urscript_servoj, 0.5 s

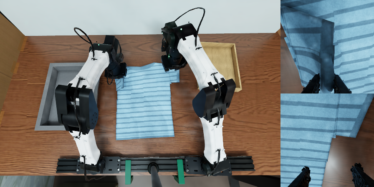R joints 21 138 136 -89 0 7, 435 -95 130, -1 -1 -100, 21 -98 0, 41. L joints -10 121 99 -62 10 -8, 419 153 89, 6 -19 -98, -2 -98 19, 12. Camera 64 35 799, 35 3 -94, 1 -100 -3
servoj([0.3671, 2.4057, 2.3788, -1.5508, 0.0082, 0.1262]) # right
rq_move(139) # right
servoj([-0.1675, 2.1197, 1.7264, -1.0899, 0.1730, -0.1421]) # left
rq_move(221) # left

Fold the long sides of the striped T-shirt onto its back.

rq_move(136) # right
servoj([-0.0830, 2.0164, 1.8443, -1.1842, 0.4152, -0.1725]) # left
rq_move(227) # left
